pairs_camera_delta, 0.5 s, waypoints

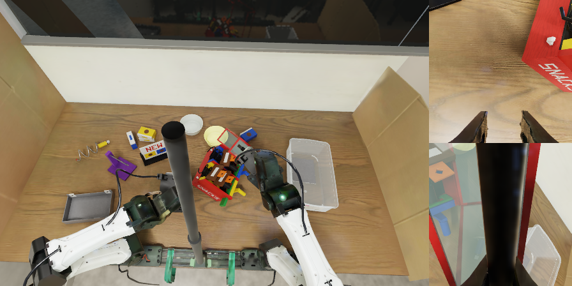R 165 71 825, 6 -30 95, 66 -70 -26, 14. L -143 189 867, 12 -11 99, 99 0 -12, 27. Camera 1008, 2 -54 -84

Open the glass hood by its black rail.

R: position x=-10 y=-13 z=-3 rotation rx=-0.9 ry=+5.4 rz=-1.6 grip=-14 | L: position x=+0 y=+0 z=+0 grip=-1
